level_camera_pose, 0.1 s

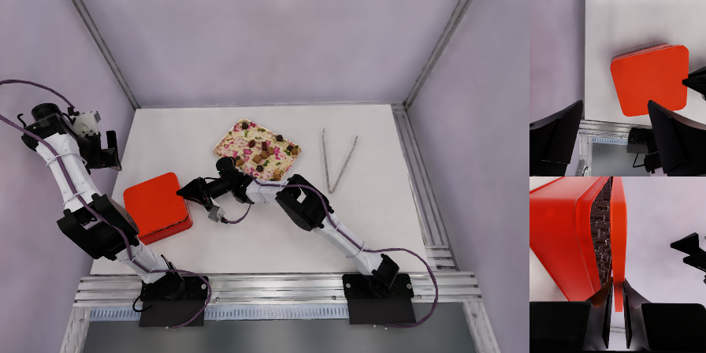R -295 883 441, -89 7 -45, -6 -100 -4, 13. L -483 723 452, -5 91 40, 99 0 14, 88. Camera 966, -2 87 50, 100 2 0
R426721360411507455494400496013 L379681363495591540599500514088

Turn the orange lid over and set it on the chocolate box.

R426722359411508454493400497000 L379681363494591540599500514090
